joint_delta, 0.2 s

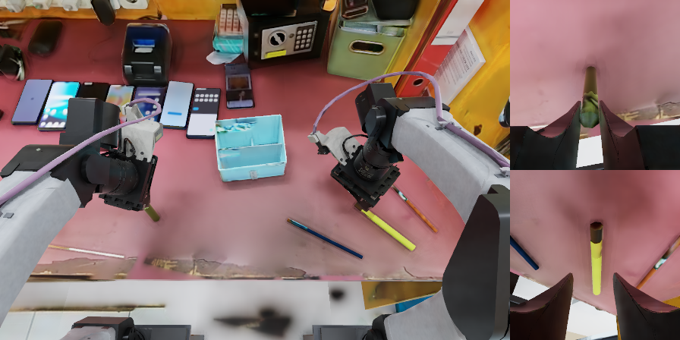R joints 3 98 68 -60 0 -43, 276 -238 69, 1 0 -100, 73 -69 0, 39. L joints -1 74 54 -47 5 13, 260 218 105, 37 -10 -92, -27 -96 0, 17. Camera 31 -1 667, 46 0 -89, 0 -100 0

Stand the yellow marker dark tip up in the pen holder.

R500500500500500500499 L504500578438512519483
